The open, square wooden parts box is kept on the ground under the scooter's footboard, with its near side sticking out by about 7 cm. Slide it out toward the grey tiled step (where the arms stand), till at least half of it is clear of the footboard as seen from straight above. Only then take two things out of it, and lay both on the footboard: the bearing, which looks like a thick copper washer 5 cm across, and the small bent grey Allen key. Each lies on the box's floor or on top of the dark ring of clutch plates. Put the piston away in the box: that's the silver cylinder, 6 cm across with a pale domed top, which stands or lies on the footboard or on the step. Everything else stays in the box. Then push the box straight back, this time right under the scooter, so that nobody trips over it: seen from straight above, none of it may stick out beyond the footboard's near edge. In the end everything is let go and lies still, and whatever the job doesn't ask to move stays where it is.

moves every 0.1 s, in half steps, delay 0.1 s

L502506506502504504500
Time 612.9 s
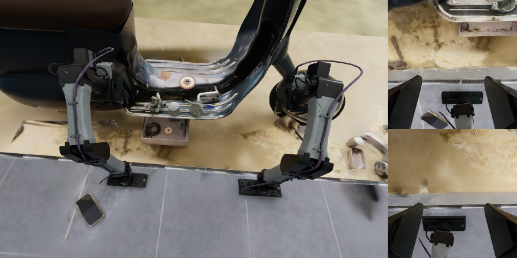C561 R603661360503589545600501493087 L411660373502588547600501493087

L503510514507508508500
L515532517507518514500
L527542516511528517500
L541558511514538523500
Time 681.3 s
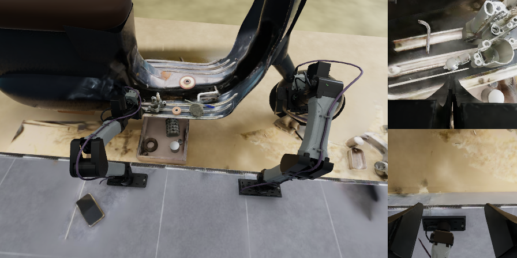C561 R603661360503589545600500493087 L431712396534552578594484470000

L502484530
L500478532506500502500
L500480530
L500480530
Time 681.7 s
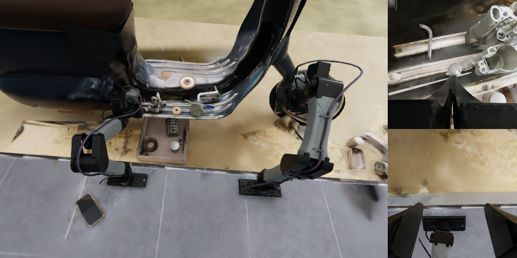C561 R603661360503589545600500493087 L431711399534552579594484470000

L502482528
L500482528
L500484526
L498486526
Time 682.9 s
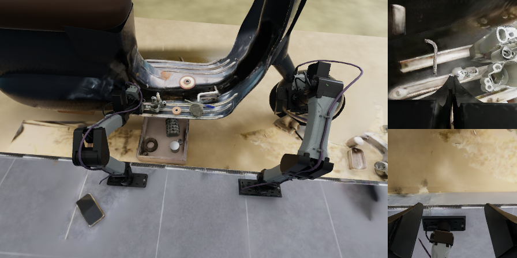C561 R603661360503589545600500493087 L430710403534551579594485469000

L501458488
L502454468
L501456458
L501462460
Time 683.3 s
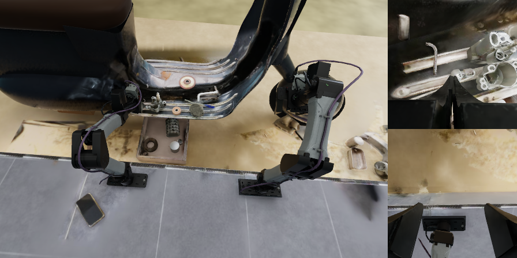C561 R603661360503589545600500493087 L430704402534549581594486469000

L501484462
L502500464492500501500
L502504464492498501500
L502502464492498501500
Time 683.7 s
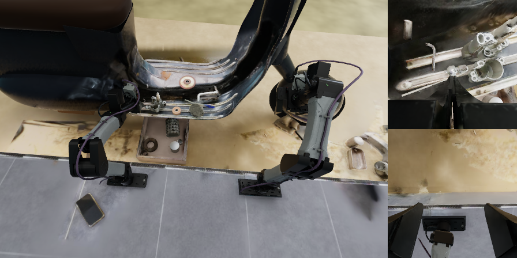C561 R603661360503589545600500493087 L431701399534548581594487469000

L502500466494500500500
L502500470494500500500
L500502472492498501500
L500504476492498501500
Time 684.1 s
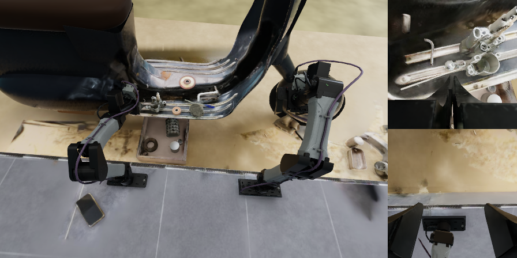C561 R603661360503589545600500493087 L431700397534548581594487469000

L500504478494498500500
L501504482
L501504482
L501504484
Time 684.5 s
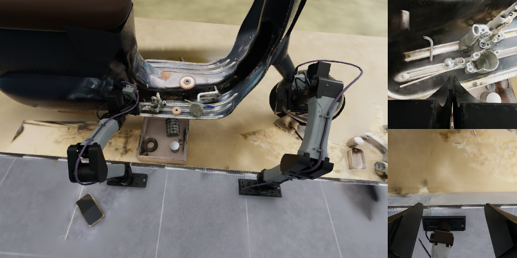C561 R603661360503589545600500493087 L431700396534548581594486469000

L501502484
L501502484
L501502484
L501502484
L501502484
L501504486
L499506492
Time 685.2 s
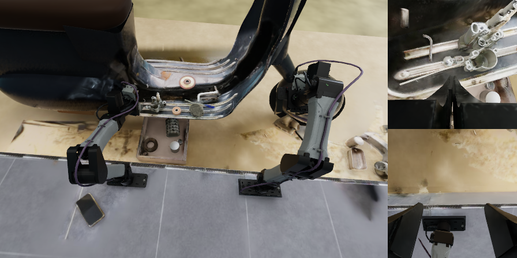C561 R603661360503589545600500493087 L431700395534548581594486469000

L498508496
L498506498
L498504498
L498504498
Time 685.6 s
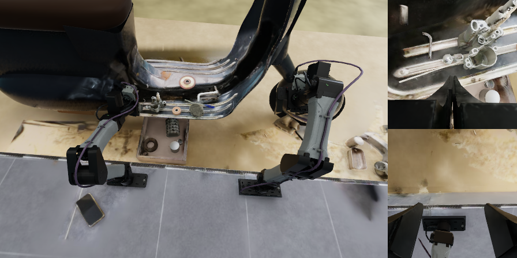C561 R603661360503589545600500493087 L430700394533549580594486469000

L498504500
L498504500
L498504500
L498504500
L498504500
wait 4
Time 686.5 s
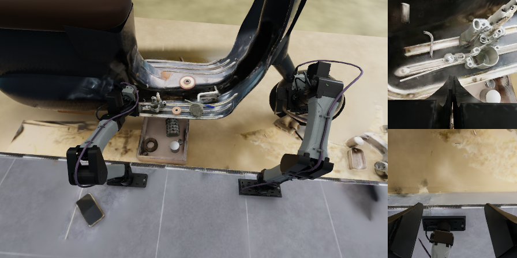C561 R603661360503589545600500493087 L430701394532550580595487470000

hold
L503508490494506504514
L505516482493512509506
L512524467489524519505
L517528457488536527500
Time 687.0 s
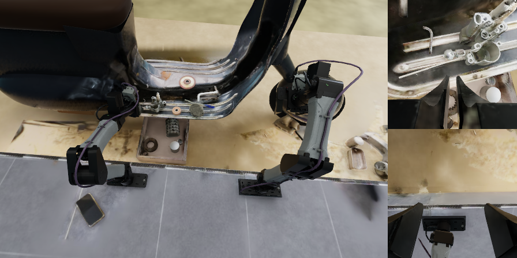C561 R603661360503589545600500493087 L430703392532554578594488469004

L524528446486546535506
L530526440485554539506
L532520442487558539509
L530514446489558539506
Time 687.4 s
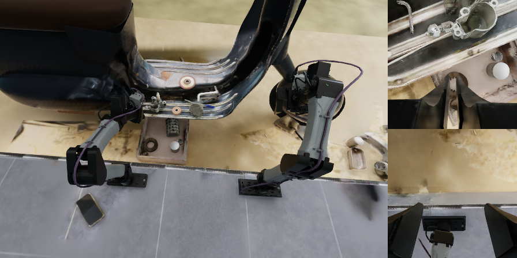C561 R603661360503589545600500493087 L434711382538569562585501448013

L528516446489556539509
L526524446487554541506
L522530446487552543508
L518534449485550543505
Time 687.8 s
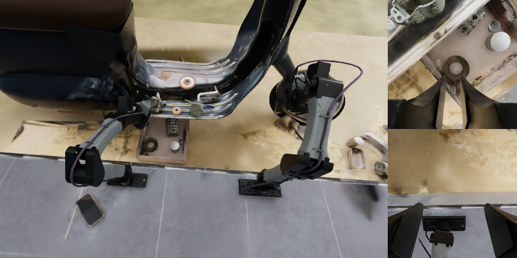C561 R603661360503589545600500493087 L439715374539578548570509429022

L519542453483550543508
L519548453481548543505
L521554452481548543507
L523556452483546543505
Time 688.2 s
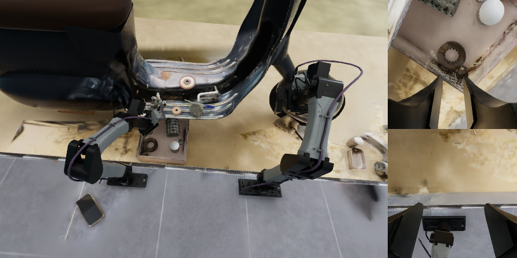C561 R603661360503589545600500493087 L444724365531590530544514411032

L525564450481546543507
L524572448481544543500
L522580444479542544506
L522584442479542544500
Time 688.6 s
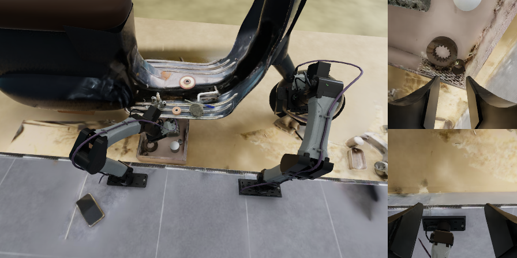C561 R603661360503589545600500493087 L451734356518597515519511402039

L520590442479540540506
L522594448482538535500
L515588461488528525500
L510580469493520517500
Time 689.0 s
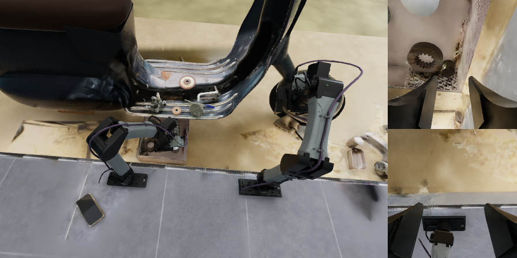C561 R603661360503589545600500493087 L455748348504600503500503400044

L500562478495510510500
L495550482497506508500
L493536484496504506500
L487528485494502506500
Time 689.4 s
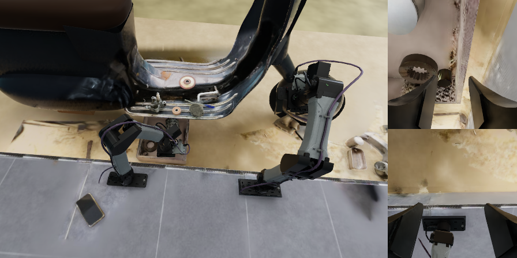C561 R603661360503589545600500493087 L456754346502600502496502400044

L487520487494502506500
L489516487494502506500
L489512489495502508500
L487512487495502508500
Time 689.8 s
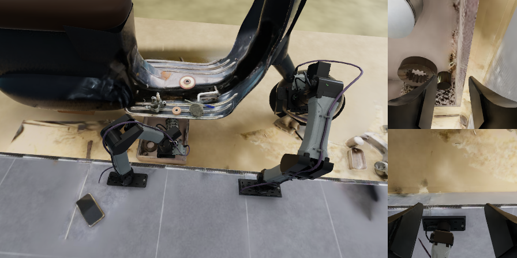C561 R603661360503589545600500493087 L456755346502600503496503400044

L487512487495502508500
L487512487495500508500
L487512487493500509500
L487512487493500509500
L487510487493500509500
L487510489494500506500
L489508489494502506500
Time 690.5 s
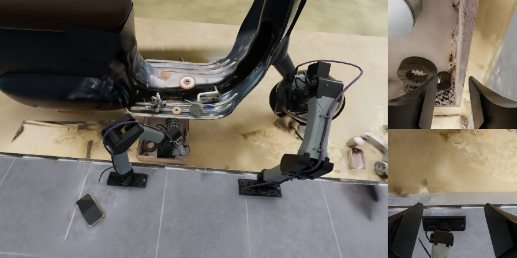C561 R603661360503589545600500493087 L456756345501600503496503400044

L487508489494502506500
L487508489494500506500
L487510489494500506500
L487508489494500506500
L487508489494502506500
L487510487492502507500
L487510487492500507500
L487508487494500506500
L487508487494500506500
L487508487494500506500
L487508489494502506500
L489508489494500506500
L489508489494500506500
L489508489494500506500
L489512487494502506500
L489514485494502506500
L489528481494504506500
L491540479494504506500
L491562483494504506500
L495578490
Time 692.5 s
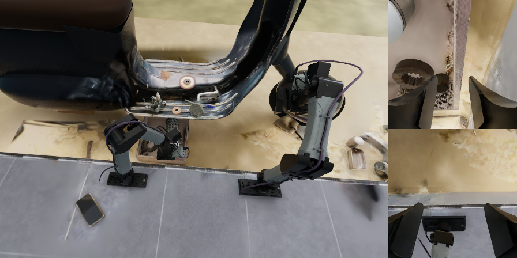C561 R603661360503589545600500493087 L454760343499600501494501400044

L498578496
L502572500
L504556504
L504548504
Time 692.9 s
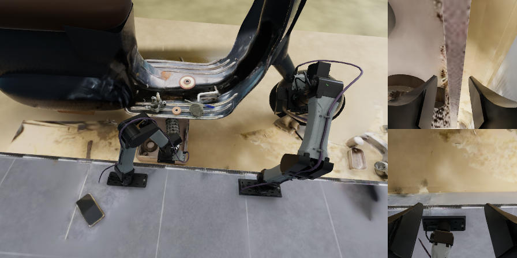C561 R603661360503589545600500493087 L454772342498600499494499400044

L502536500
L500528498
L498518496500500500484
L496512494498500502484
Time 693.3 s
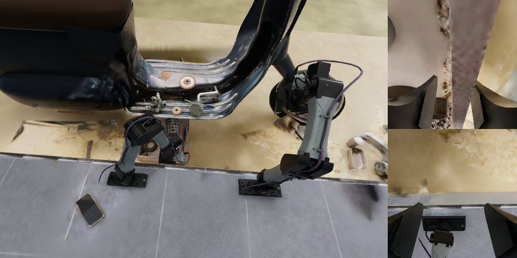C561 R603661360503589545600500493087 L455776344500600502494502400033

L491510493498500504490
L489508489496500504500
L489508489496500504500
L489508489496500504500
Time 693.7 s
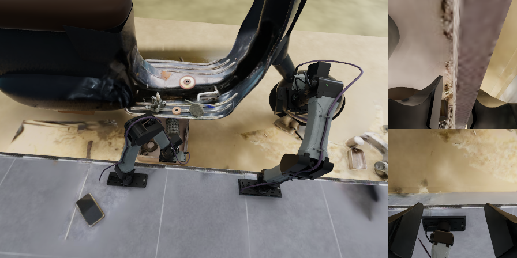C561 R603661360503589545600500493087 L455776344501600502494502400028

L489508489494500506472
L489508489494500506472
L488506499498502506486
L490506503500502504489
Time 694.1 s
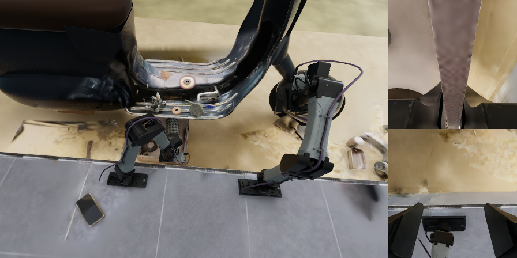C561 R603661360503589545600500493087 L455776342500600500494500400013

L492506503500502504489
L492506503500502504489
L500488522510500503490
L509468541520500501490
L519450571532498498490
L527432598546496497490
L533422630558492494490
L535420656570490493490
